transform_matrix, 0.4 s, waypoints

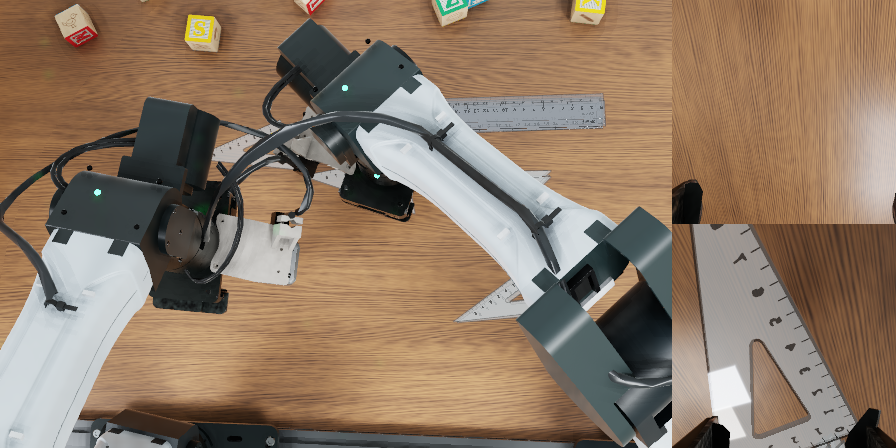R 292 33 54, -5 -5 -100, 96 -30 -3, 55. L 208 211 86, 1 0 -100, -100 6 -1, 75. Camera 139 2 851, 13 11 -99, 3 -99 -11
right matrix: 0.293 0.955 -0.045 0.292 0.954 -0.295 -0.052 0.033 -0.063 -0.028 -0.998 0.054; gripper: 0.055
left matrix: -0.064 -0.998 0.006 0.208 -0.998 0.063 -0.005 0.211 0.005 -0.006 -1.000 0.086; gripper: 0.075

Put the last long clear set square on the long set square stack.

right matrix: -0.028 1.000 0.002 0.220 0.999 0.028 -0.020 -0.077 -0.020 0.001 -1.000 0.073; gripper: 0.052
left matrix: -0.064 -0.998 0.009 0.229 -0.998 0.064 -0.005 0.205 0.004 -0.009 -1.000 0.086
